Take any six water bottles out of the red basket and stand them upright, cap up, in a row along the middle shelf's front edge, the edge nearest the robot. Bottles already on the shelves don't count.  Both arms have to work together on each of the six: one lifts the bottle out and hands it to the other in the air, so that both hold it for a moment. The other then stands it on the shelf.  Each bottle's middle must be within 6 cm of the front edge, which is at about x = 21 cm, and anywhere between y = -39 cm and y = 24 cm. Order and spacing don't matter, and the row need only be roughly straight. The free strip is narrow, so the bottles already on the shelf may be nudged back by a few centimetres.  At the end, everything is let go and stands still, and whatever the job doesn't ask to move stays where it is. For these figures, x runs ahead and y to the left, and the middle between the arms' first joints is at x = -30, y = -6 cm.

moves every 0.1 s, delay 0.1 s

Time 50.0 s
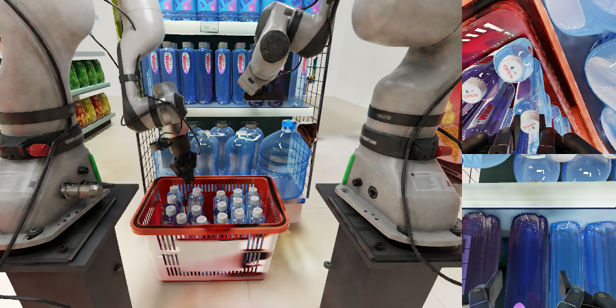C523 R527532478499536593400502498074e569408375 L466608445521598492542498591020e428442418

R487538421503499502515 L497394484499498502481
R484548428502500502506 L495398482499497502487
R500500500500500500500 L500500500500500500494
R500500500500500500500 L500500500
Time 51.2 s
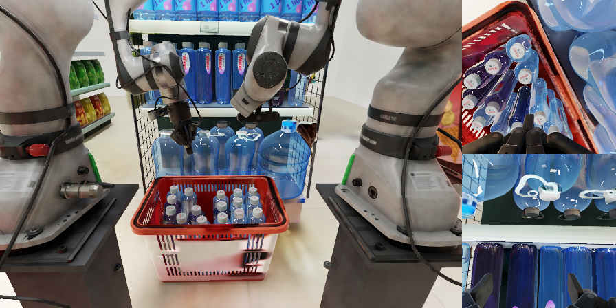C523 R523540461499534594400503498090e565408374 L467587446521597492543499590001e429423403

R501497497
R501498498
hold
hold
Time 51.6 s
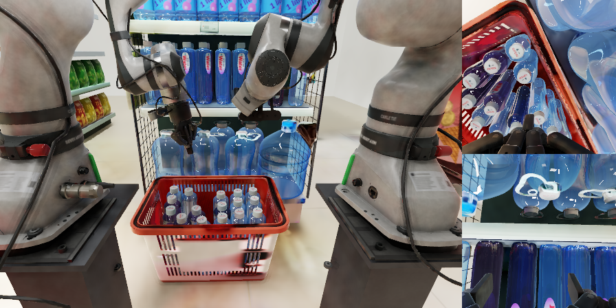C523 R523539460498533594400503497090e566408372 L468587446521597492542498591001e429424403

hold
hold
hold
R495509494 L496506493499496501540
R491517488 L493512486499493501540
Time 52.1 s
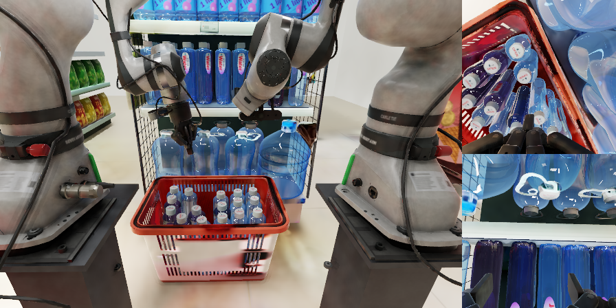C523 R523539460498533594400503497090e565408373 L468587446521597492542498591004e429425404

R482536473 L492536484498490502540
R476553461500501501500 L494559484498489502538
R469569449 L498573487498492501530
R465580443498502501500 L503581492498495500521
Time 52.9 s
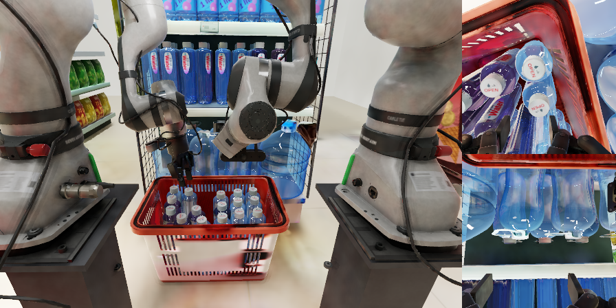C523 R506566435491535593400497491090e543427396 L464617439517598492531502595051e430447422

R495536486501505497500 L508503507500499497500
R502522495502505497500 L507497506500500497500
R506512501502505497500 L506496504
R507506503503504497500 L505496502
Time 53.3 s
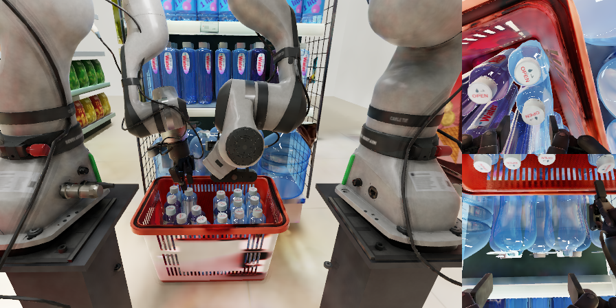C523 R503574431492536593400497493090e536437401 L464619441518598493531501595051e430451424

R508504503503503497500e489507496 L505496501
R508504502503503497500 L503497500
R506504500502502498500 L502498499
R502504499 L501499498
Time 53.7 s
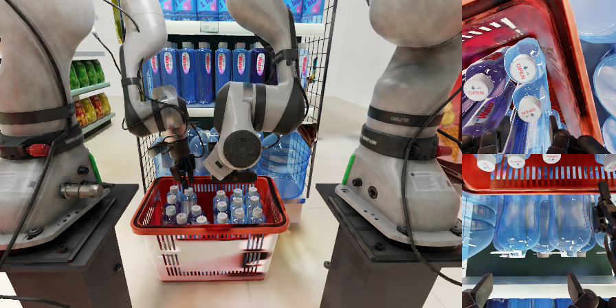C523 R505574432495535594400499495090e534438401 L465618442520598493531500595051e428451424

R501503499 L501499497
R501502500 L501500497
L500499497
L500499498
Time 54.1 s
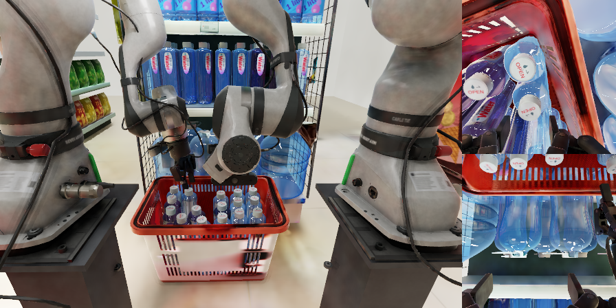C523 R505575431496534594400500495090e533439400 L466618442520598492531501595051e428451425

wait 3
L497505499
R500499501 L495511499
L495521500
R500499501500501499500 L495529500
R500500501 L496531503
L497531506
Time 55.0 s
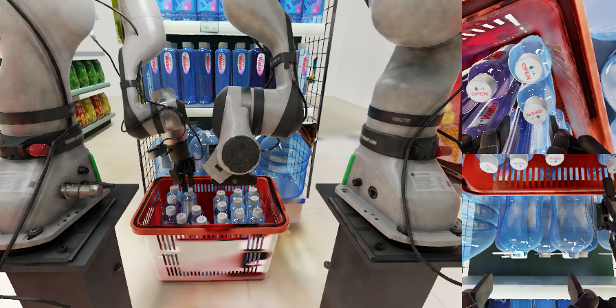C523 R505575431496534594400500496090e533440401 L465621439520597490532503595051e427454426

R499500501 L497524508
L497518509
R500501501 L497512510503500501460
L497509510503500501460
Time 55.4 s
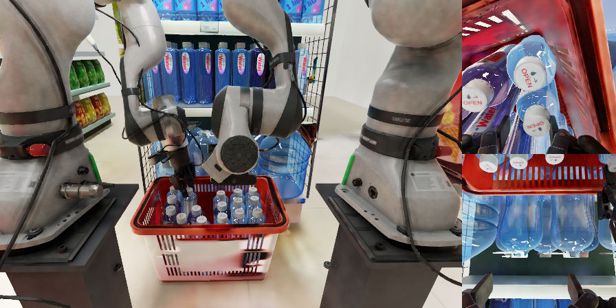C523 R505575432497534594400499497090e533440401 L465626439521597490531503595048e427458428

L496508509503500501460
R500502501 L496508507503500501462
R500502501 L496508504502500501469
R500502501 L496508503502500500470
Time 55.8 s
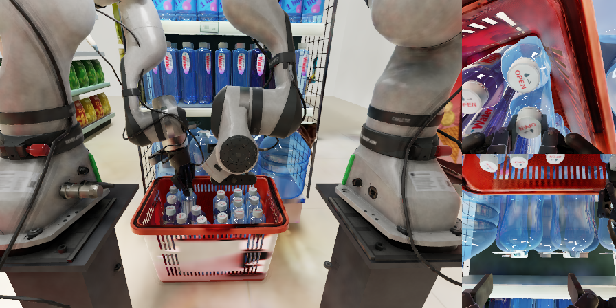C523 R505575432497534594400500496090e533440401 L465626441520598492531502595031e427458428

R500502501499501500500 L497508502501500500470
R500503501 L497508502
R501503501 L498498501
R501503500 L498489501
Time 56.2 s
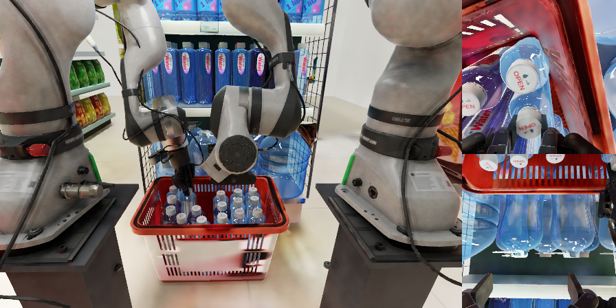C523 R505575432497534594400500497090e533440401 L465626441520598492531501595031e427458428

R500503500 L498467501
R500502499 L498445501
L498421500
L498401499
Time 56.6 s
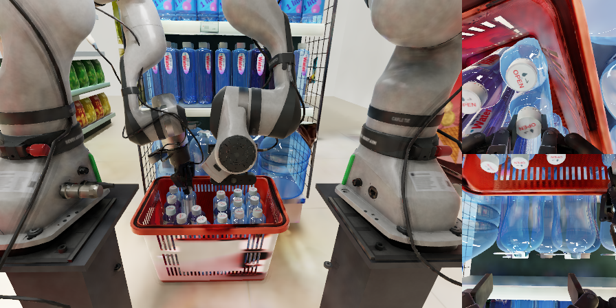C523 R505576432498535594400500497090e533440401 L465621442520598493532501595030e427452424

L498389497
L498384494
L498384490
L498386488
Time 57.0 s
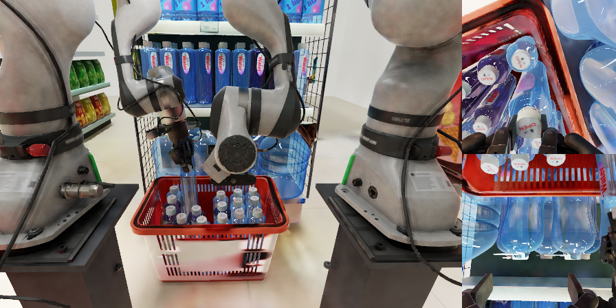C523 R505576432498535594400500497090e533440401 L465596445522597492533500594030e427431410

L497389486500497502490
L497391486500497502490
L503396486500494502490
L510400487501491502490
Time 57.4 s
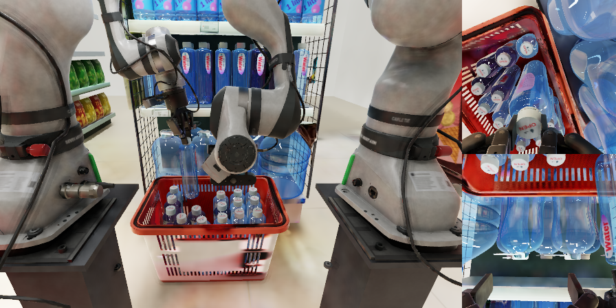C523 R505576432498535594400500497090e533440401 L466569445521597492532501595030e428414386

L533420488501488502490
L554439489501486502490
L571461489501484502490
L582476492500484501490
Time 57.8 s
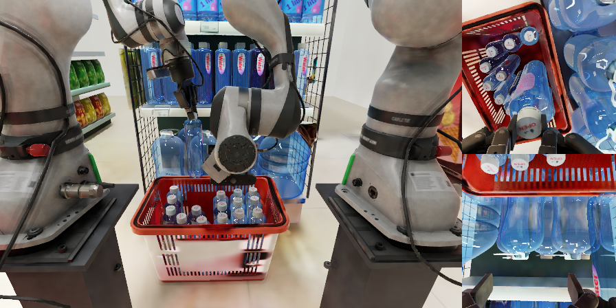C523 R505576432498535594400500497090e533440401 L477551443520598495521500598030e428407370

L578485497500485500490
L572489504501486500490
L556492508501489499490
L544493509501492499490
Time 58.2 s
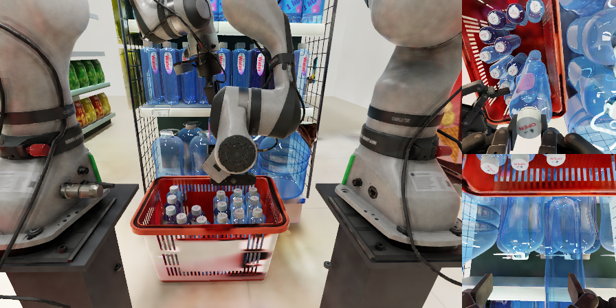C523 R505576432498535594400500497090e533440401 L497549441519598497510501599030e432408371

L529492509500495499490
L518491507501496499490
L512489506501497499490
L509488504501497499490
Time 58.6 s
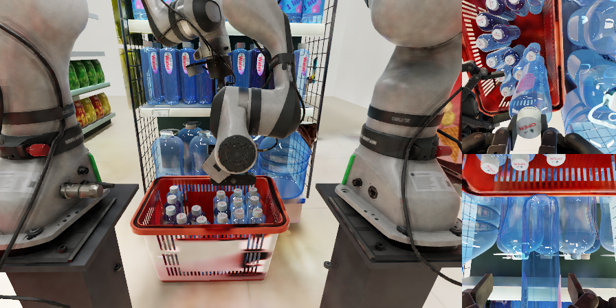C523 R505576432498535594400500497090e533440401 L502551442520598497508502600030e433409375

L508487504502497499490
L508487504502497499490
L507488503
L505490501
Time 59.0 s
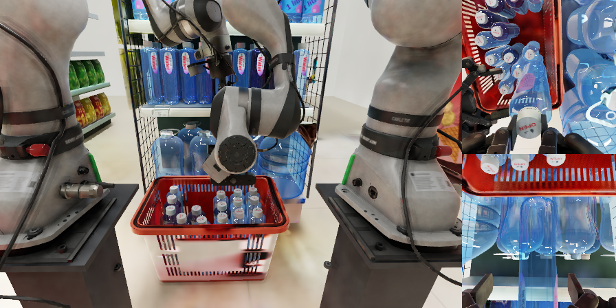C523 R505576432498535594400500497090e533440401 L504549443521598498506501600030e433409375

L502493499
L499496498
L497498498
L496500497
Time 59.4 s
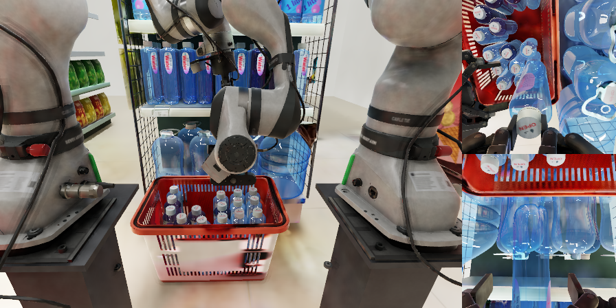C523 R505576432498535594400500497090e533440401 L505547444521598499505500600030e433409374

L496502497
L496502497
L496502497
L497501498
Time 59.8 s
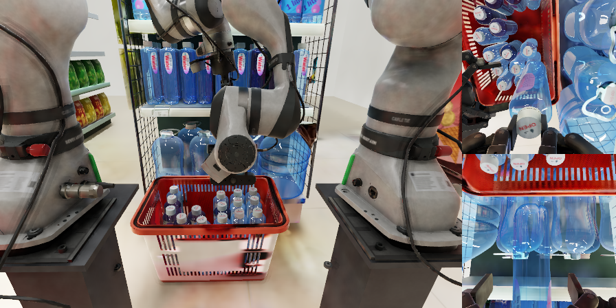C523 R505576432498535594400500497090e533440401 L505548443521598499505500600030e433409373

hold
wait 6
R498502509
R495505518500500499500
R494505533500500498500
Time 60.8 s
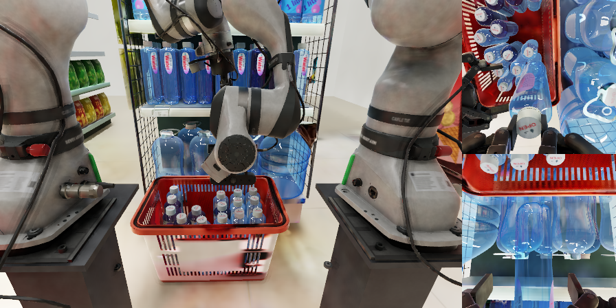C523 R505576433498535594400500498090e534440402 L504548443521598499505500600030e433409373

R493506546
R495505546500500497500
R497504541
R497503526500499498460
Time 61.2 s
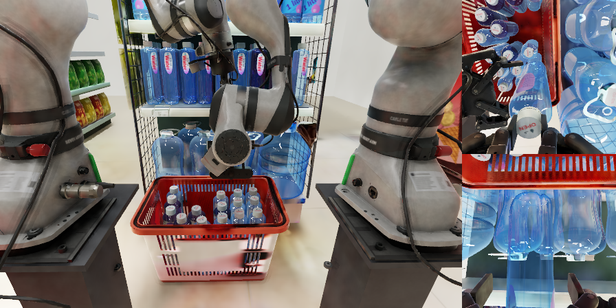C523 R504576445500535594400502499090e536439404 L504548443521598499505500600030e433409373

R495503513500498498460
R495503505500498499460
R495503503500498499460
R495503503500498499460
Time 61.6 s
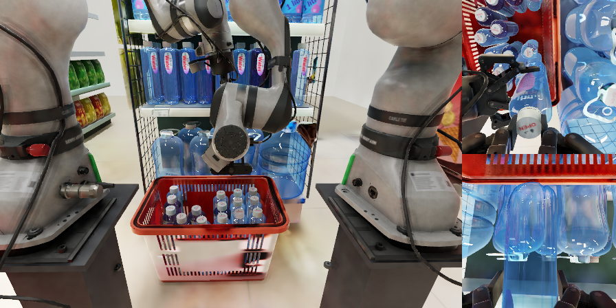C523 R504576447500536593400502499058e538439406 L504548443521598499505500600030e433409373

R496502503501498499460
R496502503501498499460
R497502503501499499460
R498502502 L502500499
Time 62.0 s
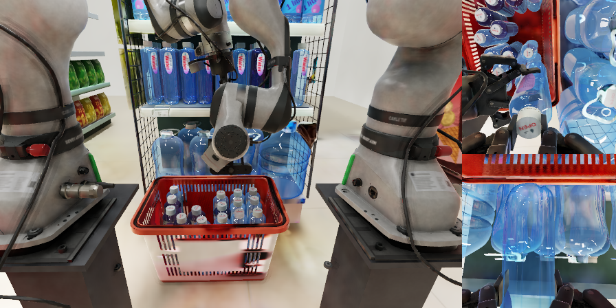C523 R503576448499536593400503498057e538439405 L504548443521598499504500600030e433409373

R498502501 L502500499
R498502501 L503500499500501500531
R499502501 L503500498500501500531
R499502500 L503500498500501500531
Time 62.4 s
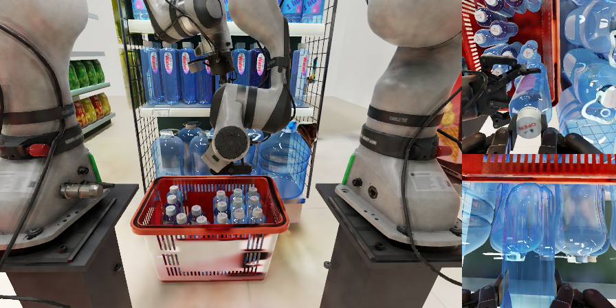C523 R503577448499536593400504497057e537440405 L504547443521598499505500600038e433409373

R499498501 L502501498499501500523
R498494501 L499504498499500501514
R498492501 L498505499499500501505
R499491501 L499505500
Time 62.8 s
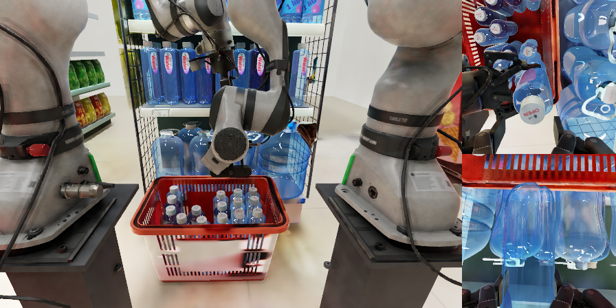C523 R503579448499537593400504498057e537441406 L505546443521598499506499600061e433409372

R500492500 L499505500
R501493499 L499505501
R501494499 L499504501
R501496498 L500503502
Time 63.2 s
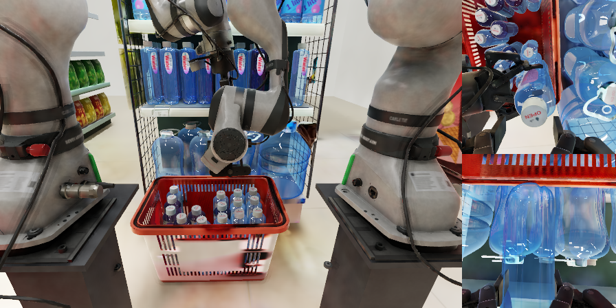C523 R502578448499535594400504498057e537441406 L504547442520598499506500600060e433409373

R502497498 L500502502
R503497498 L501500502
R504498499 L502499502
R503498499 L502499502
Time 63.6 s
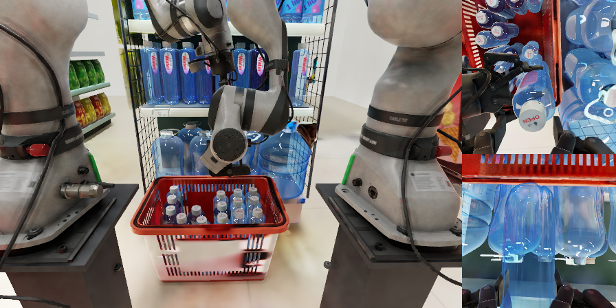C523 R502578448499535594400504497057e537441406 L504548442520598498506500600060e433409373

R503498500 L492499501500501499500
R502498500 L481500500500502499500
R502499500 L462500497500513499500
R501499500 L444500493500522499500
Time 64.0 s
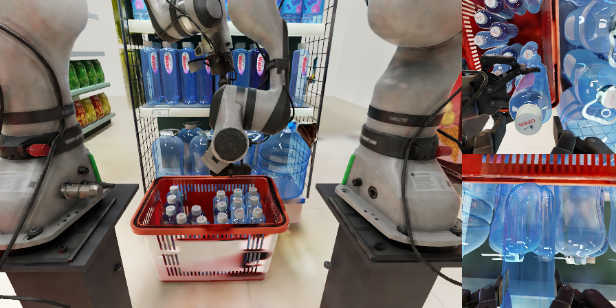C523 R503577448499535594400504497057e537440405 L502548444520598498508500600060e432409373

R502493503 L430498482500531499500
R502487505 L423495472500535499500
R503470511 L424492455500539499490
R504456515 L427491441501542499490
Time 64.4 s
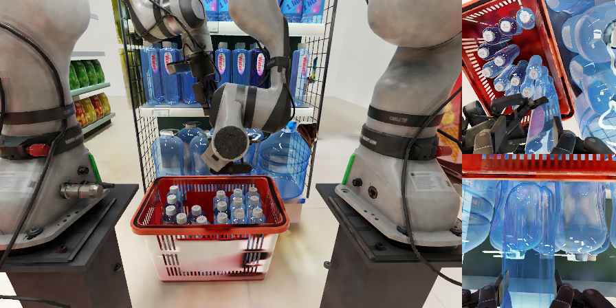C523 R503573449499534594400502498057e541435403 L480550439517598489544502590054e428407366

R506439521498499500490 L431493430501544498493
R508425526 L433495424502545498500
R510416530499498499490e555431433 L441512429502545497500
R511411531 L448529435502546497500
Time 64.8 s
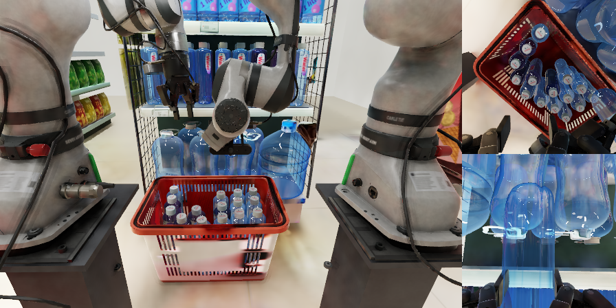C523 R504557456499535594400501499057e549423394 L463551423511598483575503566050e425405356

R510414532500498499490 L466554454502536497500
R509420534 L480573472502526498500
R508435535 L491588486501512498500
R507448536499498499490 L498598491499503498500
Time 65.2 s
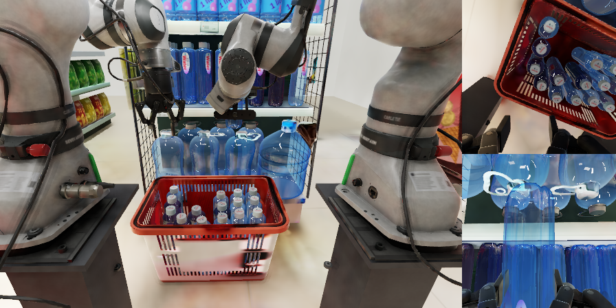C523 R507534465499534594400500499057e562410377 L455566413507598483591500541050e426407363

R504466531 L500604494497496499500
R500479527 L502607495497492499500
R495490521499497499490 L505601497497491499500
R491495516499497499490 L506595498497490498500
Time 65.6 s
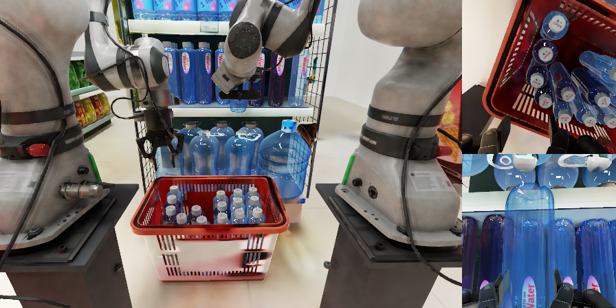C523 R511526471500534594400499500057e567407369 L453592411507598484589501546050e432421396

R489498514499496499490 L505576499497492497500
R488498513499496499490 L505558500498494497500
R488498513499496499490 L505534500499497498500
R489498513498497499490 L505515501
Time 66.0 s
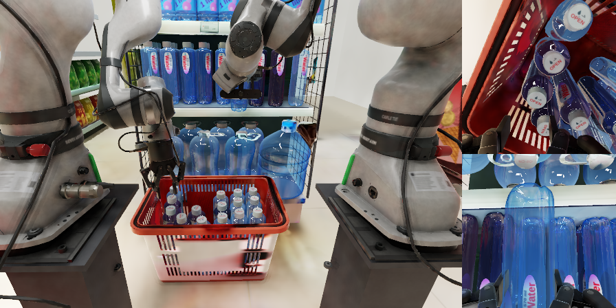C523 R511526472499533594400499499057e567407369 L453613411509598481585502553050e431441418

R491499512 L505502501
R493500509 L503496501
R495502505 L502494500
R497504502 L501494499
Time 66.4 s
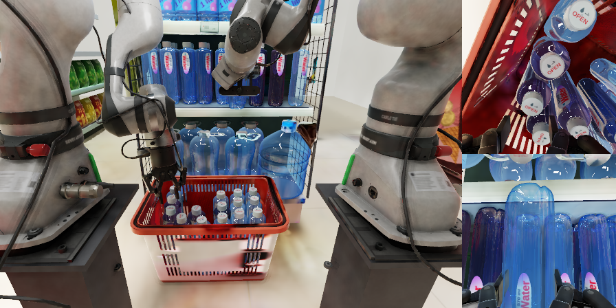C523 R509524475498534594400500498057e568407370 L455615411510598482584501554050e430446421

R499505499 L500495498
R500503499 L498495499
L497496499
L497496499
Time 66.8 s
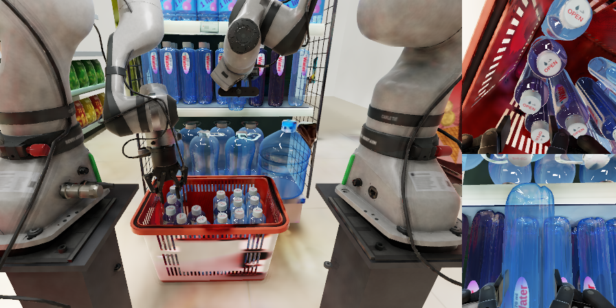C523 R508526475498535593400500497057e567408371 L455614411510598482585501553050e430446421

R500498500 L498497499
R501498500 L498497498
R501498500 L499498498
R501498499 L500498499
